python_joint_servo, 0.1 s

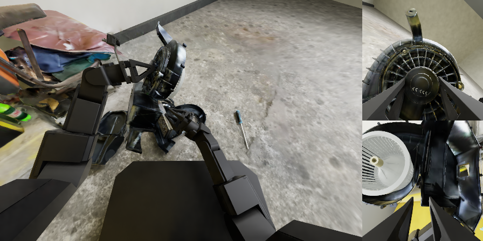R joints 2 -4 19 -92 -122 -9 46, 472 73 379, 44 82 37, -32 52 -79, 32. L joints 24 -28 -11 95 86 -23 -56, 579 136 507, 40 -91 -9, -76 -38 53, 65. Torso joints 328. Base. Camera 218 25 751, 50 0 -87, -1 -100 0
right.servo_j([0.039, -0.077, 0.325, -1.611, -2.134, -0.157, 0.802])
right.gripper.move(0.032)
left.servo_j([0.418, -0.489, -0.195, 1.665, 1.509, -0.405, -0.974])
left.gripper.move(0.065)
torso.move(0.328)
base.move(0.000, 0.000, 0.000)

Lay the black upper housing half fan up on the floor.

right.servo_j([0.044, -0.092, 0.325, -1.614, -2.130, -0.160, 0.789])
right.gripper.move(0.033)
left.gripper.move(0.023)
